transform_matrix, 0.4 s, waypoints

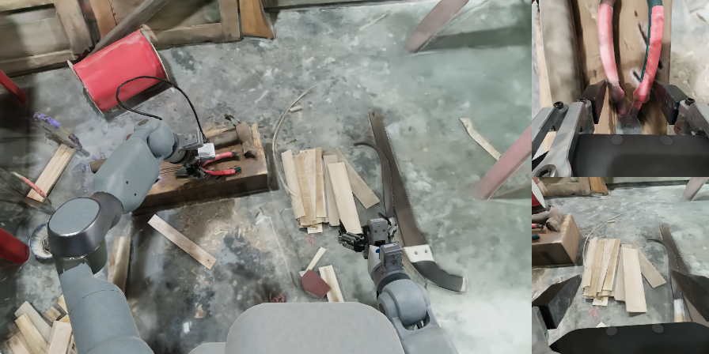R 422 -209 246, 81 14 -57, 17 -99 0, 101. L 616 198 124, 16 -33 -93, -98 -17 -11, 52. Camera 51 42 1441, 37 -1 -93, -1 -100 1
right matrix: 0.558 0.166 0.813 0.422 0.093 -0.986 0.138 -0.209 0.824 -0.002 -0.566 0.246; gripper: 0.101
left matrix: 0.127 -0.979 0.159 0.616 -0.929 -0.174 -0.327 0.198 0.348 -0.106 -0.932 0.124; gripper: 0.052

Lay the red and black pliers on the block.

right matrix: 0.577 0.229 0.784 0.407 0.146 -0.973 0.177 -0.204 0.804 0.013 -0.595 0.226
left matrix: 0.129 -0.979 0.157 0.616 -0.929 -0.175 -0.327 0.198 0.347 -0.104 -0.932 0.126; gripper: 0.064
